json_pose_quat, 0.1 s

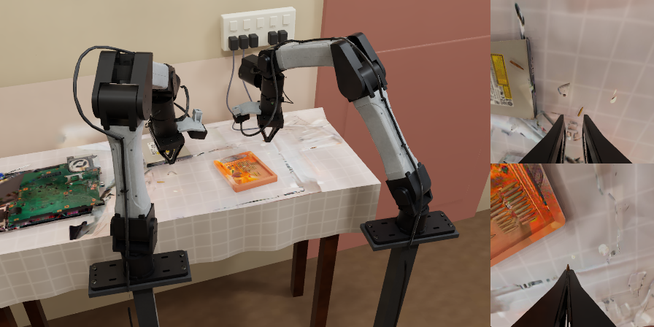R 374 -63 59, 4 4 -100, 98 -17 4, 2. L 320 211 70, 13 -5 -99, -97 -22 -12, 20. Camera -771 248 819, 79 -17 -58, -21 -98 0
{"right": {"position": [0.374, -0.063, 0.059], "rotation": [0.003, -0.766, -0.643, -0.031], "gripper": 0.002}, "left": {"position": [0.320, 0.211, 0.070], "rotation": [0.024, -0.777, 0.626, -0.066], "gripper": 0.020}}

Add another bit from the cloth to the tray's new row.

{"right": {"position": [0.344, -0.030, 0.085], "rotation": [0.017, -0.886, -0.459, -0.060], "gripper": 0.000}, "left": {"position": [0.321, 0.237, 0.064], "rotation": [0.048, -0.662, 0.745, -0.061], "gripper": 0.021}}
